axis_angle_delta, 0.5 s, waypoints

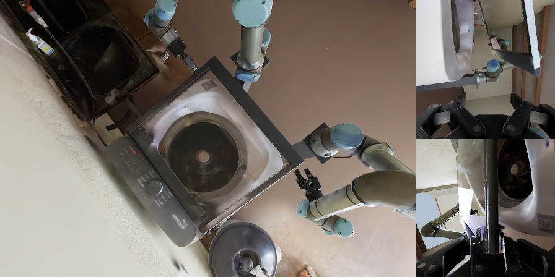R 336 -342 791, -11 91 -40, -23 -41 -88, 36. L 213 319 666, -21 -98 5, -11 7 99, 88. Camera 607 87 1806, -11 -14 -98, -79 61 0

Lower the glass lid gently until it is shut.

right position: -1.0 0.0 -2.8; rotation: 0.01 -1.00 0.00 4.1; gripper: 3.5
left position: 0.0 0.0 0.0
